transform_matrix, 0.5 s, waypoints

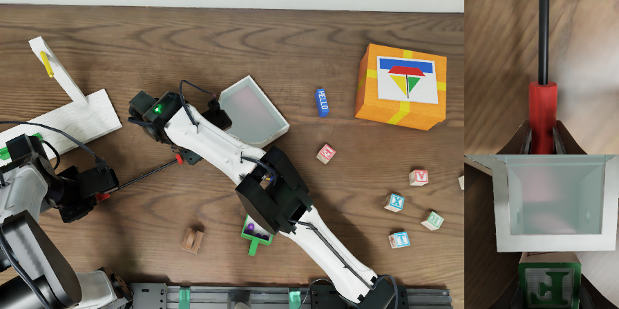R 354 89 18, 19 -26 -94, -81 -59 0, 30. L 213 329 34, 10 -21 -97, -88 -47 2, 16. Camera 27 30 892, 33 -1 -95, 1 -100 2
right matrix: 0.554 -0.810 0.194 0.354 -0.765 -0.587 -0.264 0.089 0.328 -0.002 -0.945 0.018; gripper: 0.030
left matrix: 0.465 -0.880 0.095 0.213 -0.855 -0.475 -0.209 0.329 0.229 0.016 -0.973 0.034; gripper: 0.016

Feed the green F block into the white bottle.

right matrix: 0.562 -0.806 0.184 0.358 -0.762 -0.592 -0.263 0.078 0.321 0.008 -0.947 0.016; gripper: 0.000
left matrix: 0.495 -0.860 0.122 0.231 -0.838 -0.510 -0.194 0.303 0.229 -0.006 -0.973 0.039; gripper: 0.000
